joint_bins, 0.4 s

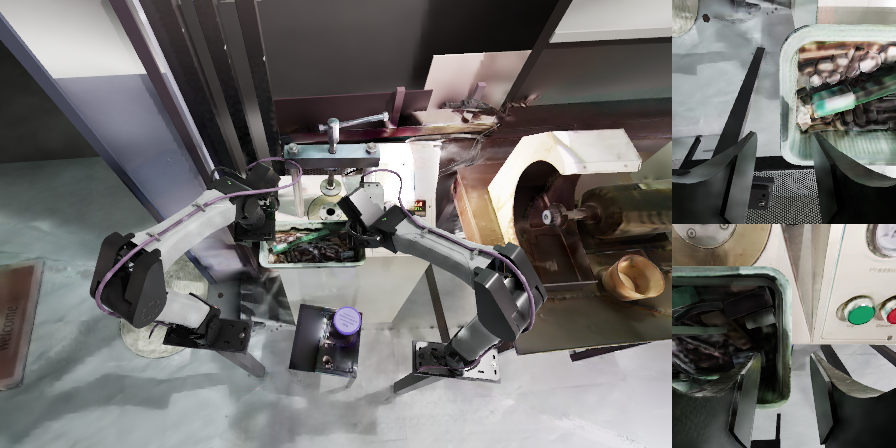R joints 50 94 66 -35 21 37, 266 -55 89, 55 9 -83, 14 -99 -2, 41. L joints -24 80 57 -54 -7 -31, 226 213 89, 25 3 -97, 14 -99 0, 45. Camera -165 -10 936, 48 3 -88, 11 -99 2

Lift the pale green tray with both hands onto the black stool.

128 133 122 138 128 128 124 128 132 121 139 128 128 130
